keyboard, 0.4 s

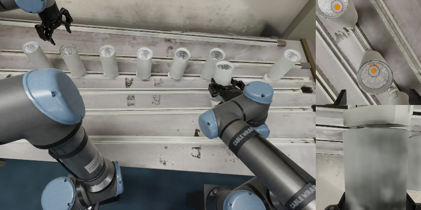R 287 682 447, -10 39 91, -99 2 -12, 76. L -412 615 609, -6 100 -3, 56 6 83, 88. Camera 892, 1 91 42, 100 -2 0

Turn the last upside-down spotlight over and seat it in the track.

R> d21 r5 s6 k1 e2 l1 x40
